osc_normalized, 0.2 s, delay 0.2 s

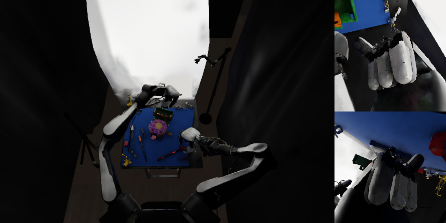R 332 -124 45, -35 72 -59, -91 -43 1, 37, tips 46 105 67, 49 42 73, 27 75 4, 40 74 -11, 54 71 -26. L 542 -36 166, -56 -27 -78, 63 -76 -19, 15, tips 31 -95 70, 28 -56 72, 13 -73 13, 26 -76 -3, 41 -77 -15. Camera -139 -24 1206, 53 0 -85, 0 -100 0

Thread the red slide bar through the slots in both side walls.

[0.004, 0.001, -0.036, 0.019, -0.009, -0.002, 0.30, 0.000, 0.000, 0.000, 0.000, 0.000, 0.000, 0.000, 0.000, 0.000, 0.000, 0.000, 0.000, 0.000, 0.000, 0.000, 0.003, 0.004, 0.002, 0.000, 0.000, 0.000, 0.57, 0.000, 0.000, 0.000, 0.000, 0.000, 0.000, 0.000, 0.000, 0.000, 0.000, 0.000, 0.000, 0.000, 0.000, 0.000]
